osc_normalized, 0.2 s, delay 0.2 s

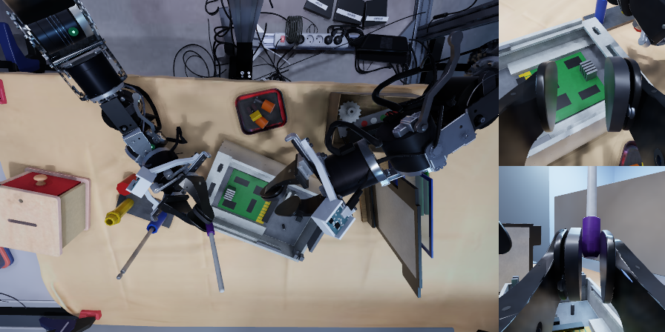R 366 -75 201, 53 64 56, 77 -64 0, 11. L 327 36 202, 57 -78 -27, -79 -61 10, 30. Camera 148 1 553, 32 -1 -95, -1 100 -2

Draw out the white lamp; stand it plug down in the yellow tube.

[0.000, 0.000, 0.000, 0.000, 0.000, 0.000, 1.00, 0.045, -0.082, 0.070, -0.150, 0.008, 0.024, 0.33]
